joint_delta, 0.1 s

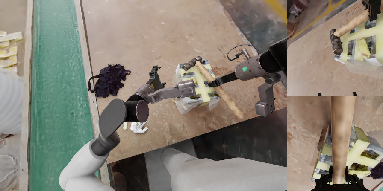R joints 136 48 -122 -119 -3 -43 60, 359 -141 316, 24 9 -97, -34 94 0, 24. L joints -30 48 29 -133 7 50 -49, 429 69 311, 64 -53 -56, -74 -21 -64, 69. Camera 186 164 778, 34 -1 -94, -17 -98 -5

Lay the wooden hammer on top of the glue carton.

R494504497497489503495476 L500500500500500500500501
